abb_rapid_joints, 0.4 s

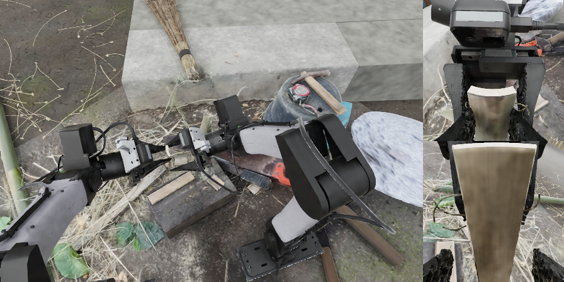R joints 7 86 37 0 -72 -67, 272 -15 191, 9 96 -25, 95 -1 32, 62. L joints -10 77 39 -5 68 60, 257 3 236, 9 -96 -25, -94 -1 -33, 27. Camera -100 7 795, 53 -18 -83, -32 -95 0
T_ROB_R: MoveAbsJ [7.3,86.5,37.2,0.2,-71.6,-67.2], vmax, fine, tool0;
T_ROB_R: g_MoveTo 61.9;
T_ROB_L: MoveAbsJ [-9.9,77.2,39.4,-4.6,68.3,60.4], vmax, fine, tool0;
T_ROB_L: g_MoveTo 27.5;

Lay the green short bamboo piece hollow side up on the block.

T_ROB_R: g_MoveTo 47.4;
T_ROB_L: g_MoveTo 21.7;
